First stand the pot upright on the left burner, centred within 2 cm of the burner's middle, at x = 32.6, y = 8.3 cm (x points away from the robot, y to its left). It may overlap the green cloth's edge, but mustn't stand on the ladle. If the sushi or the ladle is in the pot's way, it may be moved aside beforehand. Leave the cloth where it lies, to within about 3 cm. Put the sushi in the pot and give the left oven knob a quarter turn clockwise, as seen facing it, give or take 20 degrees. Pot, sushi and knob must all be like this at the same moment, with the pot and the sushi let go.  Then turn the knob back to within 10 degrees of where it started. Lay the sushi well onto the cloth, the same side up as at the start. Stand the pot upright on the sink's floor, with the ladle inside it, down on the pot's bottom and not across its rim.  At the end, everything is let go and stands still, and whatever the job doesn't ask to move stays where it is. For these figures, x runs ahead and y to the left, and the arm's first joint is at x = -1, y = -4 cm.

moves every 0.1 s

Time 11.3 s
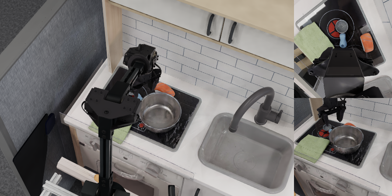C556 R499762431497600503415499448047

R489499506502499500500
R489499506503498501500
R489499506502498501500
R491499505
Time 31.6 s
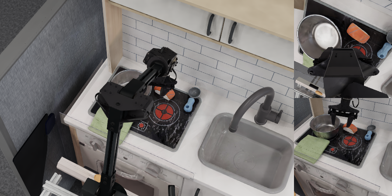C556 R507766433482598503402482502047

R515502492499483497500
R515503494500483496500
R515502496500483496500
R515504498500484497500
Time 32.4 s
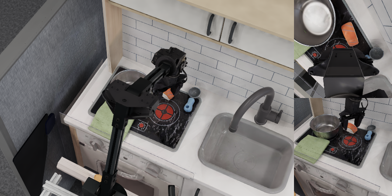C556 R516768432491600500412492452047

R505505507501483497500
R503503509500483497500
R502502510500482496500
R500501510500487497500
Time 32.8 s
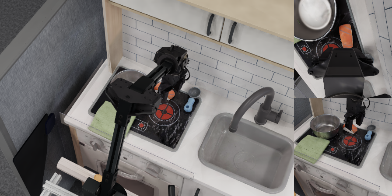C556 R519770435495600500426496433047

R497500508500492498500
R497498507500493498500
R498498506499494498500
R498498506499494498500
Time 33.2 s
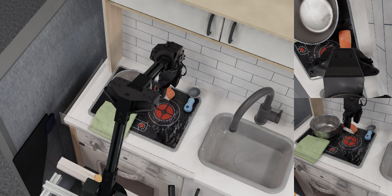C556 R517770438497600500434498425047

R497499506500494499500
R499499503500496499500
hold
hold
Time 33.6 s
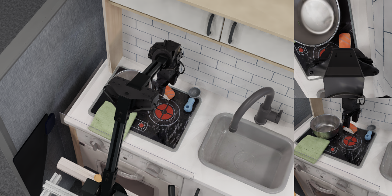C556 R516770440498600500437499422047

R502499500
R502499500
R501499500
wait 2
R498505504500497499500
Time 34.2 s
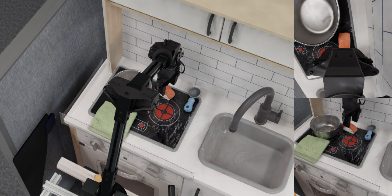C556 R517770440499600500438499422047

R496510507501495499500
R495509506501496499500
R497509503
R499510502
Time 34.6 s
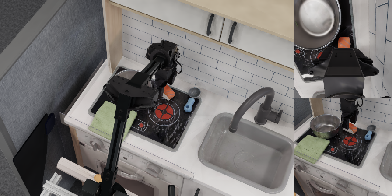C556 R515773441499600500441499419047

R500511500
R499509500
R499509499500500500500
R499510499
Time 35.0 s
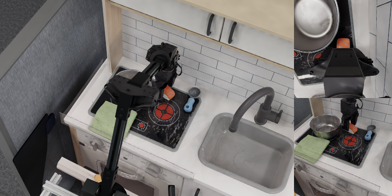C556 R515775442500600500441500419047

R499510500
R498507500
R499503500
hold
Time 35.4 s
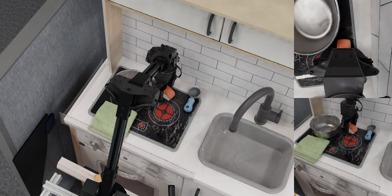C556 R515777442500600500441500419047

hold
hold
hold
hold
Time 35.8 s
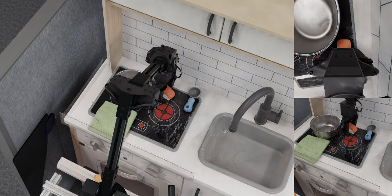C556 R515778442500600500441500419047

R500500500500500501460
R500500500500500501460
R500500500500500500467
R500500500499500500473
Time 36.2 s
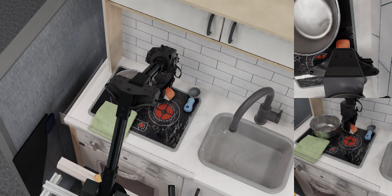C556 R515778442500600500441500419028

R500500500500500500473
R500500500500500500473
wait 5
R502489500
R505478500501501499490
R507476489
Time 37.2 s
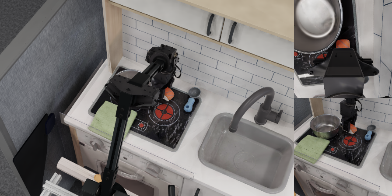C556 R515775441499600499442499419028

R509475480501501500490
R505474474
R503476470
R490476478
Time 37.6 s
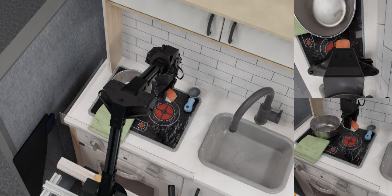C556 R515767432499600500442499418028

R477476487
R471480499
R466482507
R465491514502499500490
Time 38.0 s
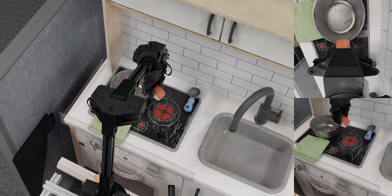C556 R505761431499600499441499419028

R467499517
R469509517
R471514519
R482511512
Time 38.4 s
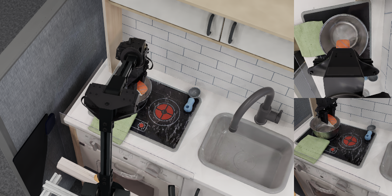C556 R494764436499600499442499418028

R488513507
R491517506500501500490
R492519504
R494513503
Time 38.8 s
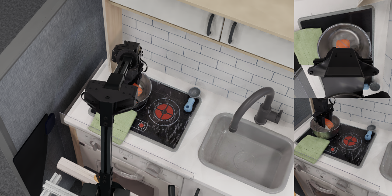C556 R491770438500600499442499418028

R496509502
R498510502
R498510501
R498508501
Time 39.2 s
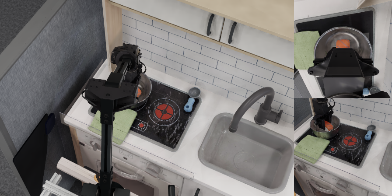C556 R491773440500600500442500418028

R497507500
R497507501
R497508500
R498507500
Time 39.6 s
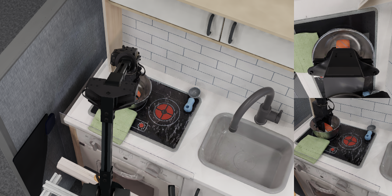C556 R490776440500600500442500418028

R499504500
hold
hold
hold
R499500500500501501521
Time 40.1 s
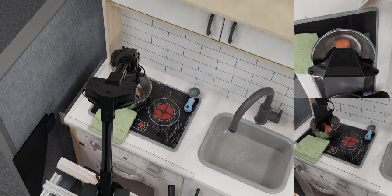C556 R490777440500600500442500418029

R499500500500500501521
R500500500500500500517
hold
hold
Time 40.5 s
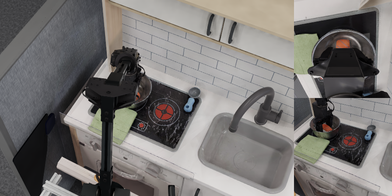C556 R490777440499600500442499419047

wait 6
R501489502501500499508
R502477504502500498508
R500471500504500493505
R499468497506500488500
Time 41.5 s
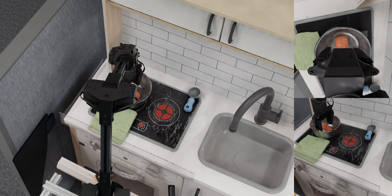C556 R491770440505600502440505420055

R493471494507499486500
R490476492508499484500
R487481490509498483500
R485484488509498483500
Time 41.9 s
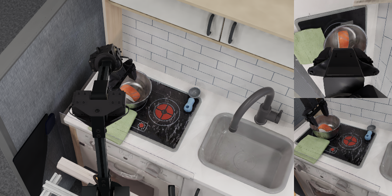C556 R488762436529595511443527422055

R484487484507498483500
R483489483507498483500
R481491482507498483500
R480493481507498483500
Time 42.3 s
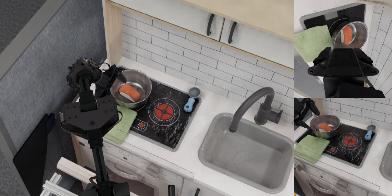C556 R481759429551583520451548427055

R481496480506498482500
R481499480505498482500
R481499481505497482500
R481498482506497482500
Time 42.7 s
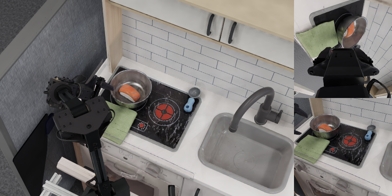C556 R474758421570566528465565433055

R481500482506498482500
R481501483506498482500
R480501485507498482500
R479501487508499482500
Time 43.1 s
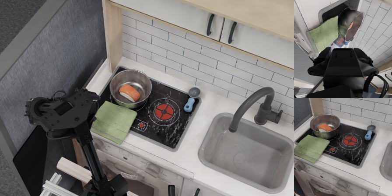C556 R467758414584544532482578440055

R480504488507499482500
R482506489507499482500
R484507491507498482500
R485509492507499482500
